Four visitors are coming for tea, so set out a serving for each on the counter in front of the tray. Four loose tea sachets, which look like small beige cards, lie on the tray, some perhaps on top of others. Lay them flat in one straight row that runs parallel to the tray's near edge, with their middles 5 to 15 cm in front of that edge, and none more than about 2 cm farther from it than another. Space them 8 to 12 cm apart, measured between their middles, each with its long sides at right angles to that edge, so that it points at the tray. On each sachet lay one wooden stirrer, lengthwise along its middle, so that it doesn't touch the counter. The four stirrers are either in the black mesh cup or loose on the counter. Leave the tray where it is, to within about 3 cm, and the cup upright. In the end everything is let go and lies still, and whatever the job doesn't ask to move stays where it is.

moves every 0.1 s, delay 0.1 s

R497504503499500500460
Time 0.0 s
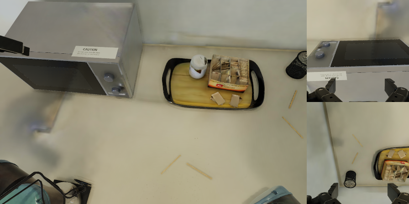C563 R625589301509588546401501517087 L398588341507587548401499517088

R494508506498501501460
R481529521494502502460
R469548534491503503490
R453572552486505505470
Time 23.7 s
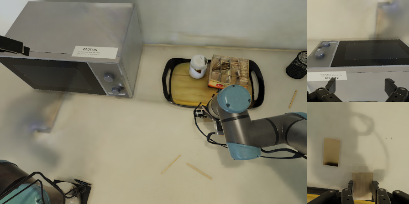C563 R541684327499596527400500497036 L398588341507587548401499517087

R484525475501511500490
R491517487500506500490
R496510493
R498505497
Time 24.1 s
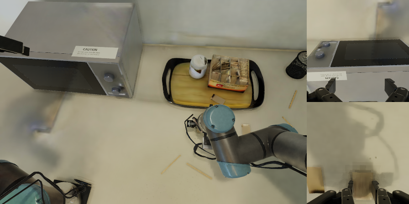C563 R536690319503596527400500509034 L398588341507587548401499517087

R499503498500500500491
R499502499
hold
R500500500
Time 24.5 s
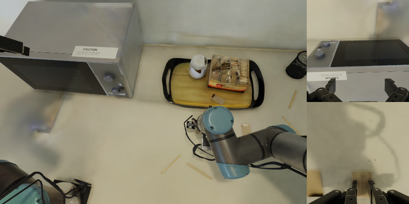C563 R536691318503596527401500510023 L398588341507587548401499517087

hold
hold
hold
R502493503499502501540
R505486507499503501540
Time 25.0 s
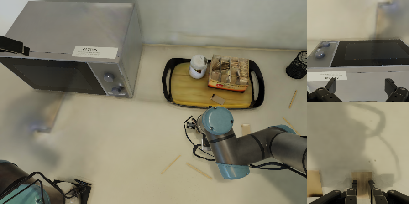C563 R536691318503596527400500510023 L398588341507587548401499517087

R517476524495510503540
R529469541491517505540
R543474562486526507533
R554481577483533508519
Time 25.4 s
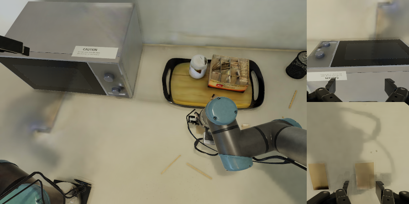C563 R539687323503597523401499517057 L398588341507587548401499517087

R558489582481535507507
R560497581481536506507
R548506565485529504500
R537514548489522503500
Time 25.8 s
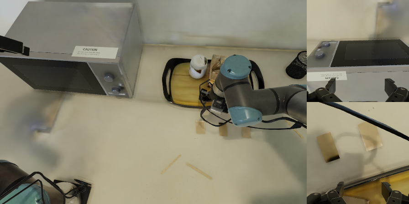C563 R552684342501600508410498543070 L398588341507587548401499517087

R523513530493514502500
R513511517496508501500
R507506509498504501500
R503503505
